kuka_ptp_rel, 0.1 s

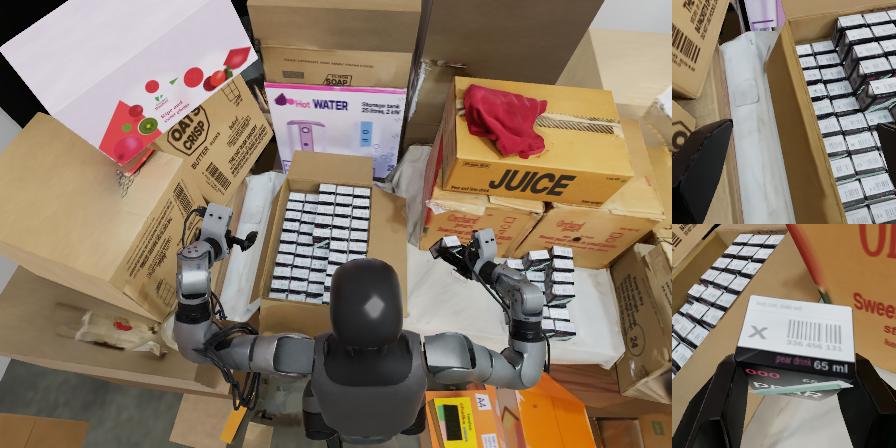R joints -7 -55 -37 -21 75 66 30, 270 -202 189, 67 62 -41, 45 -78 -44, 42. L joints -22 86 42 -9 -60 83 -37, 289 288 263, 75 -29 -60, -35 -94 2, 82. Camera -139 45 1077, 47 2 -88, 1 -100 -2

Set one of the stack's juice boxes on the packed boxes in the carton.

R: PTP_REL {A1 -6.60, A2 2.19, A3 6.18, A4 -2.98, A5 4.75, A6 0.97, A7 -12.88}
R: GRIP(29.2)
